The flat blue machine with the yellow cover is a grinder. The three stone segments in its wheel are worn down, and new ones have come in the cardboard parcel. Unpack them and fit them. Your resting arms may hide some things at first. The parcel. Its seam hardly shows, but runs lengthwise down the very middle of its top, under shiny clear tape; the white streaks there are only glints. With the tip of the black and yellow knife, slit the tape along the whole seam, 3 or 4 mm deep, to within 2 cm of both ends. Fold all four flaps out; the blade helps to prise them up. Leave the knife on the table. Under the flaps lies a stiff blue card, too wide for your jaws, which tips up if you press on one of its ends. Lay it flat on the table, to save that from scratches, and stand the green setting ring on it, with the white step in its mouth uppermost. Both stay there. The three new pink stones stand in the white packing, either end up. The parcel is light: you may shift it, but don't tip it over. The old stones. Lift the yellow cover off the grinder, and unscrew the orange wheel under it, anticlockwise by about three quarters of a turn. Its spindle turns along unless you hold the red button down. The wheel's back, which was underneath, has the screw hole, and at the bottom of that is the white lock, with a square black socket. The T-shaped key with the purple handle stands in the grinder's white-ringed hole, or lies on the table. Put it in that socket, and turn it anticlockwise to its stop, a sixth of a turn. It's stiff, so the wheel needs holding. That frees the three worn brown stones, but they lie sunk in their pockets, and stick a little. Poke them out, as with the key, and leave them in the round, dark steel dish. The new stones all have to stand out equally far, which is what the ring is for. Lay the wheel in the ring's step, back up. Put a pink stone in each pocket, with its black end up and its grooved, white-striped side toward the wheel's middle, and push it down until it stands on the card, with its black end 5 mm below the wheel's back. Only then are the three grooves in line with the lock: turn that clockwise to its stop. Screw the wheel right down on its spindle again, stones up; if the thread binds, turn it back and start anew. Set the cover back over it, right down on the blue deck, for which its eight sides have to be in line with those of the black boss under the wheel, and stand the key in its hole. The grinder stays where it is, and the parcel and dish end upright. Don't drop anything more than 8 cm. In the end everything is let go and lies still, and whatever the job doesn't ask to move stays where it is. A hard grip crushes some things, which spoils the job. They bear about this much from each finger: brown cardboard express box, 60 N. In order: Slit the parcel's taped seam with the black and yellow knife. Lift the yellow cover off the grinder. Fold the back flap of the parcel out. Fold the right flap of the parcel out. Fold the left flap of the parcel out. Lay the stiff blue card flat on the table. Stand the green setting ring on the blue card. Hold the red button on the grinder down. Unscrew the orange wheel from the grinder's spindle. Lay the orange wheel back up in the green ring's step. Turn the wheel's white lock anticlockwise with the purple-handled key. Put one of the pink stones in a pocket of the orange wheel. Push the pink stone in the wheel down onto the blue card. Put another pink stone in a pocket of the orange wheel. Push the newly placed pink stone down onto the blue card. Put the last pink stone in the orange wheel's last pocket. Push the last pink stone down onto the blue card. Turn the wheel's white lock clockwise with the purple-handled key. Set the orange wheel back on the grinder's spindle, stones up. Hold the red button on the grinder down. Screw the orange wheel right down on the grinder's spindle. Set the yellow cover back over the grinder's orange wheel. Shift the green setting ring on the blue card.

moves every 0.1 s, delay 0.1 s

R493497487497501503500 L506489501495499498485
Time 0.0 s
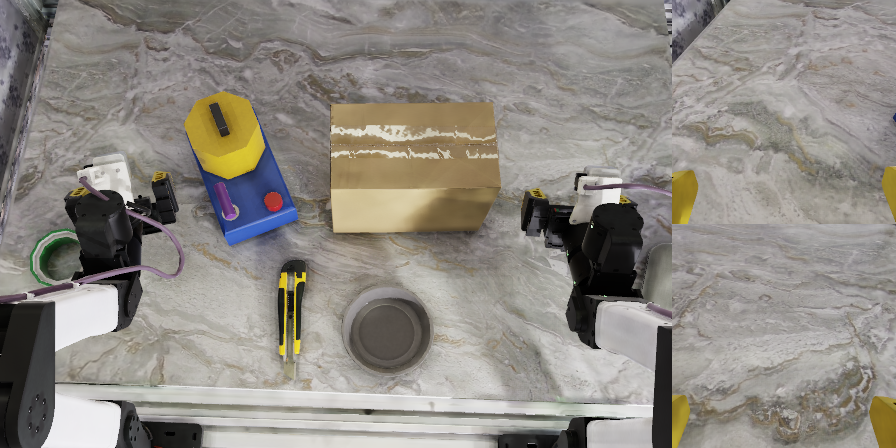C570 R586721344509549587600498492093 L416719348477546586597505523093

R486494474494501506500 L511477502491498495485
R481490462491502509500 L516464504488497494492
R485493468492503507500 L512466504491496495500
R487501465490505507494 L512478498485494495485
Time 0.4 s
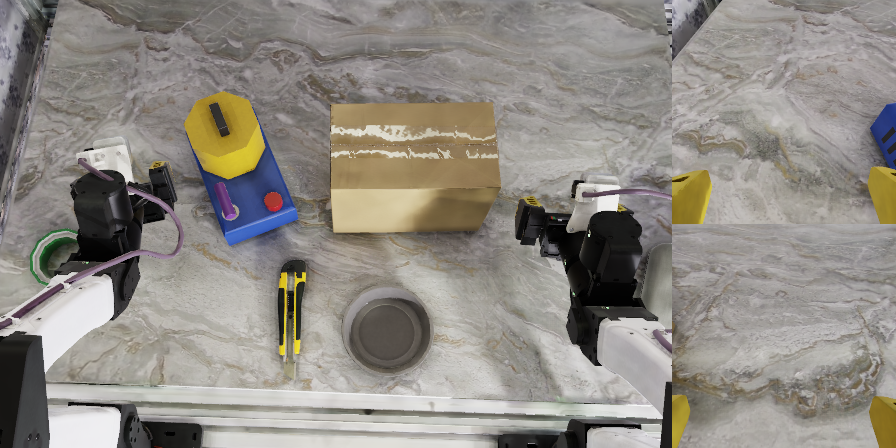C570 R581716339504550587600502494093 L420710351480551584598502522079

R488509459486507507494 L514489492480493495485
R485507453485508508500 L519481495479493494492
R491504464489508506500 L513482495485494496500
R493508463488510505500 L513486496484492497485
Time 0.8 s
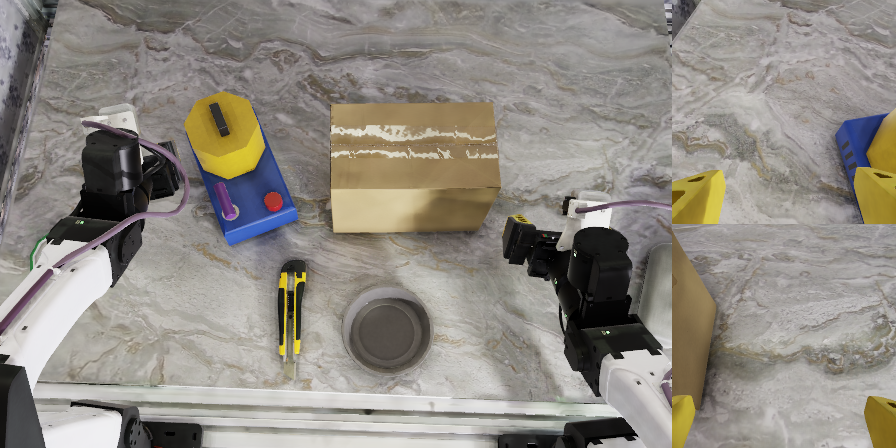C570 R574713329500555583599510493087 L427702354482562577597499524065

R492511461487511505500 L517494496481492497485
R487507456488512505500 L526488502480492497492
R495503467492512503500 L518489499485493498500
R497504468491515502494 L517493499485492499490
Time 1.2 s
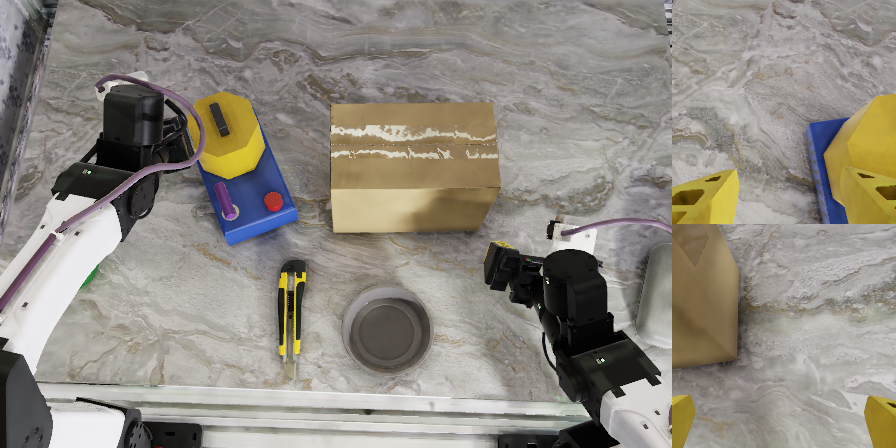C570 R566714318498563578598515489087 L435696357483572567596497527050

R497504467491517501494 L519497499483491499490
R489499463492517501500 L528494507483491499494
R497494475496516501500 L520495502487493500500
R503495477497519499500 L518497500487493500500
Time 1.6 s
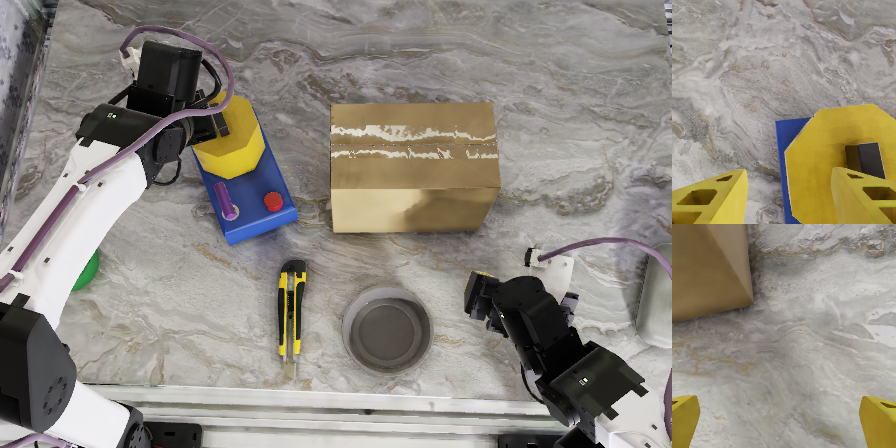C570 R558717307500571570597516483082 L444692362484580558595496531041

R504499476496521497500 L519499501486492500500
R496501470494520495500 L528497510487492499500
R500499476496518495500 L525499505488494500500
R497496480498520497494 L511503493490495501500
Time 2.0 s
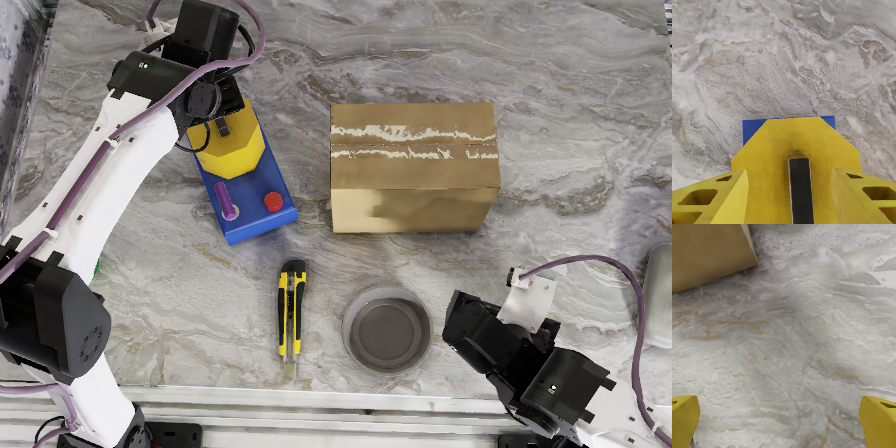C570 R553719299507577564595514472082 L453689368484585551593496536041

R490494480500520499494 L499505486491496502500
R480493479499519499500 L495505486493497503500
R476493481499518500500 L497502491495498502500
R478492483498517500500 L498501494497498502500
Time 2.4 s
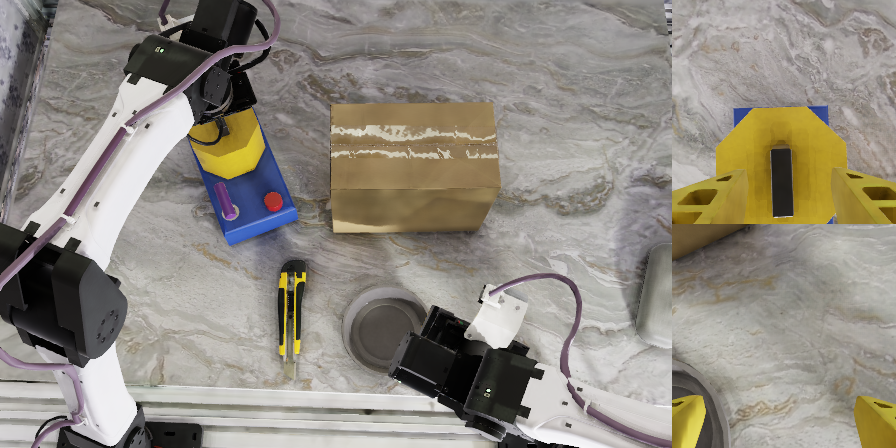C570 R543720292515581557591512460076 L455690367483587546592498538041

R476491484497515500500 L498500495497499502500
R486493487497511499500 L499501496498499502500
R485494487495508498494 L499501497
R483493487493506497494 L499502498
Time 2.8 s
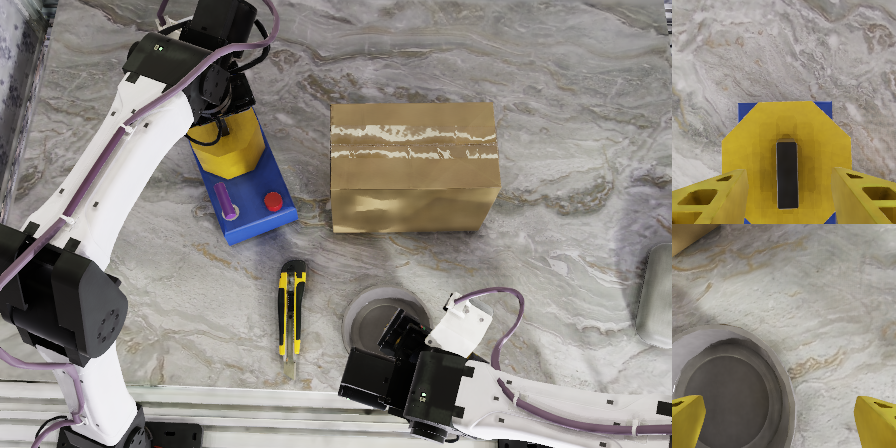C570 R531719289516583554585517450075 L455690365483588544592499539041

R473492487492504497500
R481493488493502497500
R483493489492500496500
R482491490490498495500
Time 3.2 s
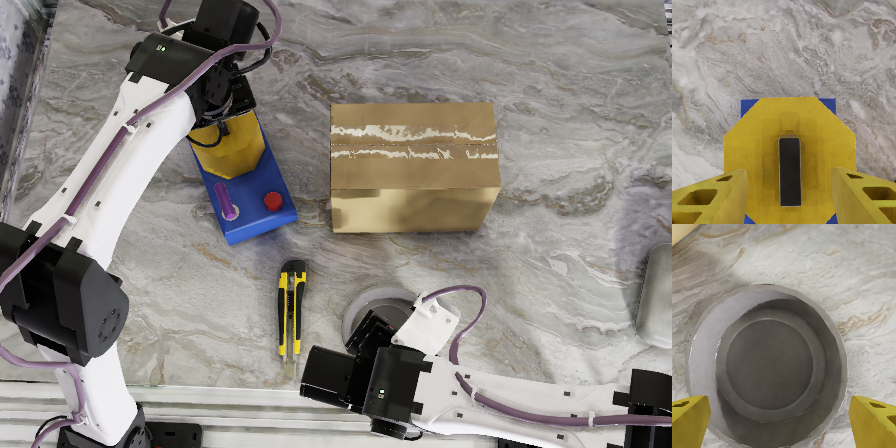C570 R520718287513587548583518446071 L455691365481588543592500540041

R472489491489496496500
R481492492491496495500
R484492493490493494494
R483493494488490493494
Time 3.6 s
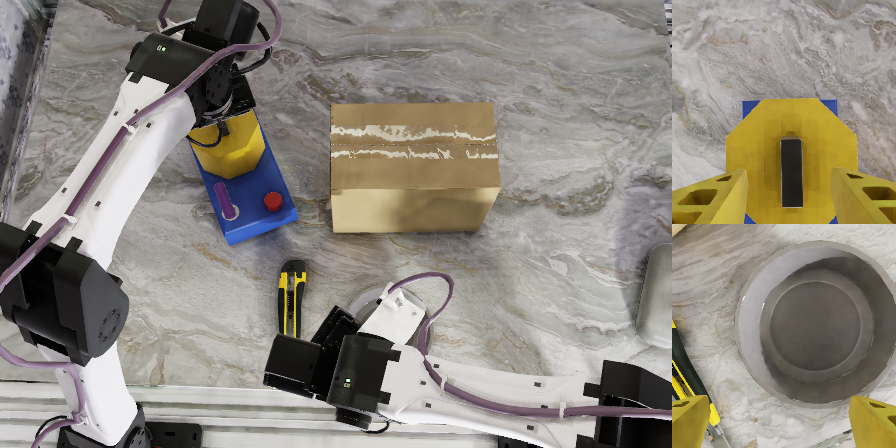C570 R507715287507591542583519447070 L454690365481588543592501540041

R478491496487489494500
R474491499485486496500
R476493502483483495500
R479497504481481495500
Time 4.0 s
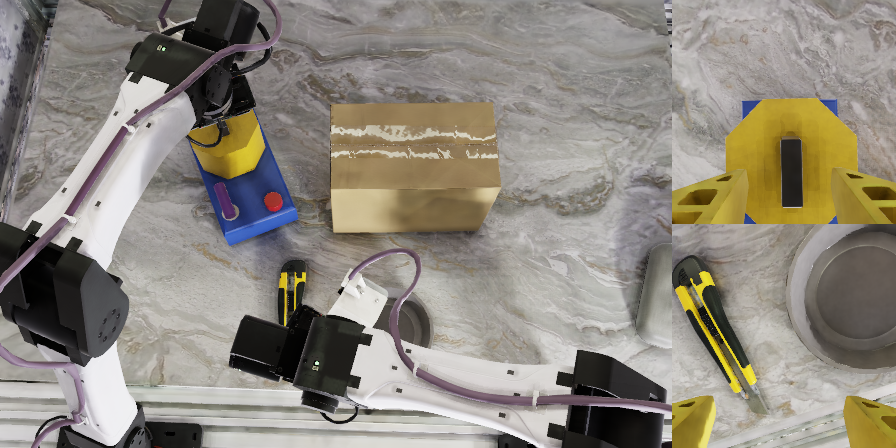C570 R495711287499595532587517454065 L454690365481588543592501540041

R482501503479479494500
R487507501478478494500
R490510500477478494500
R496515499476478494500
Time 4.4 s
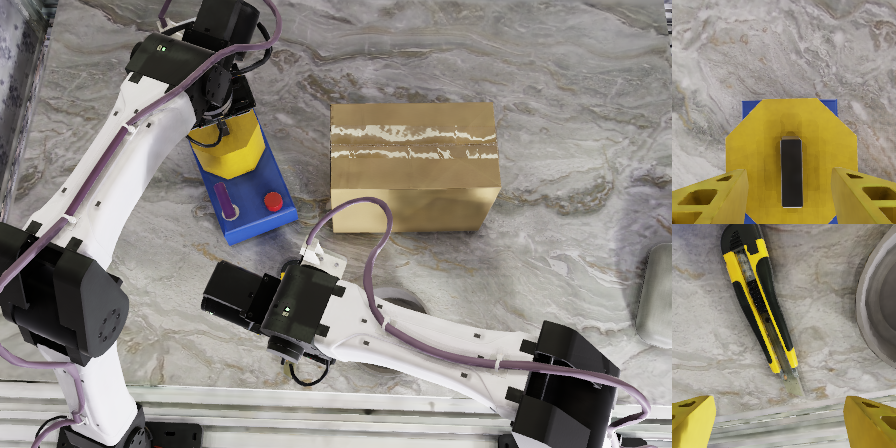C570 R484711291491598516594513468065 L454690365481588543592501540041

R499518499475478493500
R504521498474479493500
R507522496475480493500
R511516492479484493500
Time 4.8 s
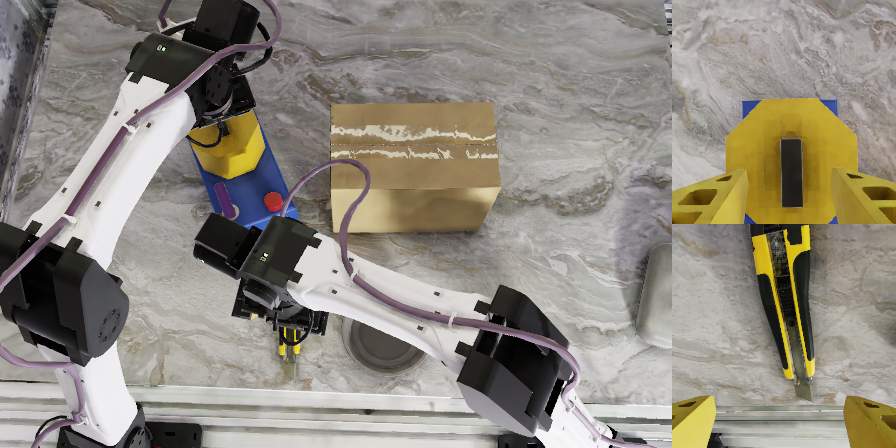C570 R480716296491599495598509483065 L454690365481588543592501540041

R511512491482487494500
R510508491485490495500
R509507493487492496500
R510508495489494495500
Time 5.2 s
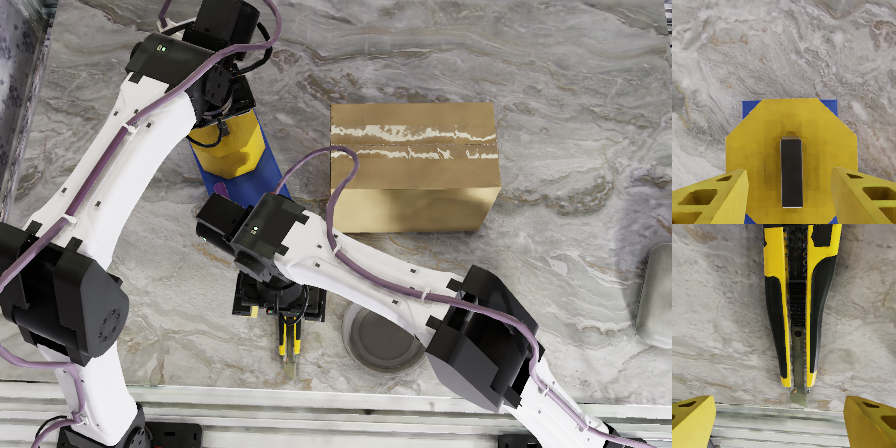C570 R478721296492598482600507494065 L454690365481588543592501540041

R510508495489495495500
R509508496489495495500
R509508496489495495500
R511507495490496494500
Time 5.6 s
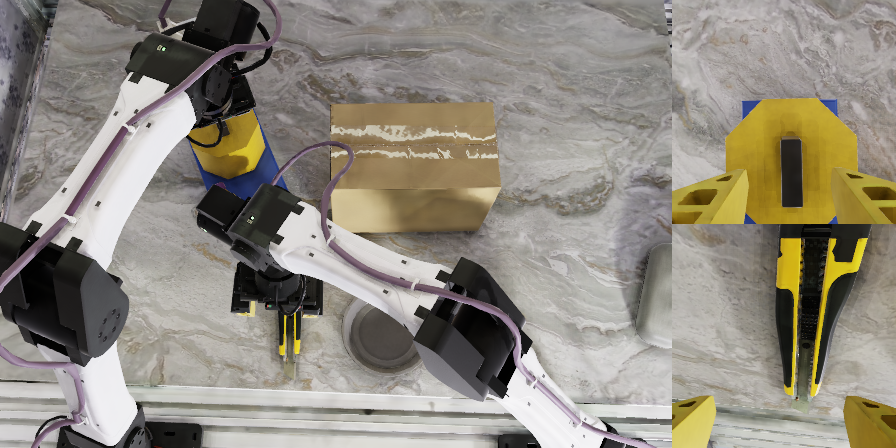C570 R477723298491597477600509499065 L454690365481588543592501540041

R513504493492497494500
R514502491493498494500
R514500491493499494500
R513501491493500494500
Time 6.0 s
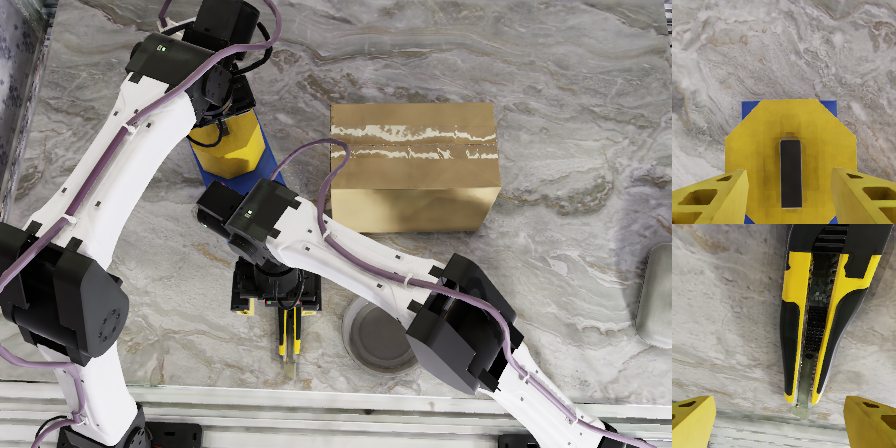C570 R477724298492596475600509501065 L455690365481588543592500540041

R513501491493500494500
R512501493494500494500
R510501495496500495500
R508501496497500496500
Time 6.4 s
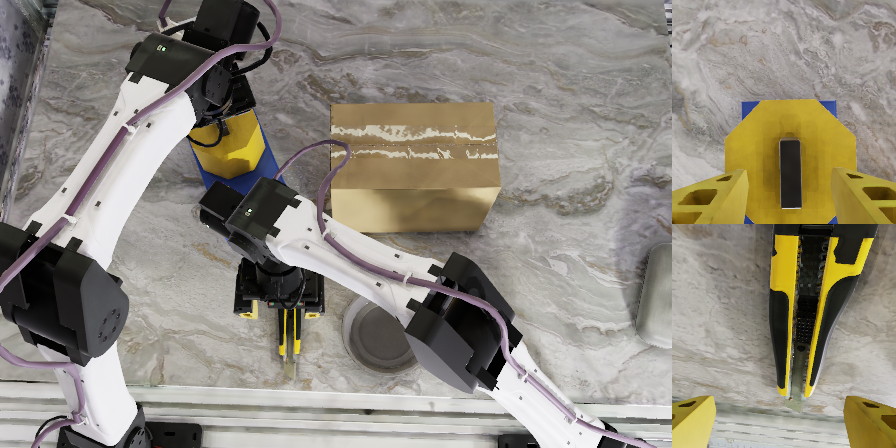C570 R479724297494596471600506501065 L455690365481588543592500540041

R505500497
R502499498
hold
hold
